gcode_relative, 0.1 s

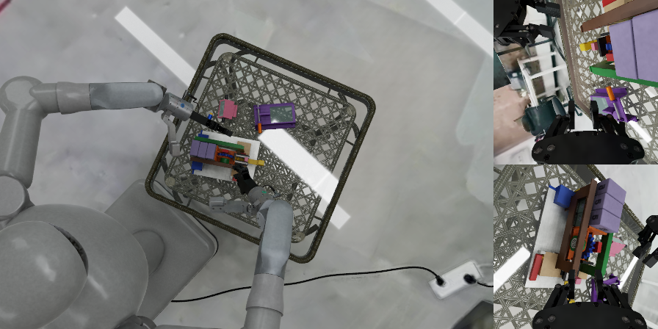R 469 -92 156, 7 67 -74, 51 61 61, 25. L 534 23 165, 34 -81 -48, -3 50 -87, 20. Camera 414 -191 1491, 7 7 -99, 71 -70 0

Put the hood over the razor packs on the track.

T1 G91 G1 X0.1 Y-0.9 Z-0.4 A0.2 B0.2 C-0.4 S25.3
T2 G91 G1 X0.1 Y0.0 Z-0.8 A0.0 B0.3 C0.3 S18.9
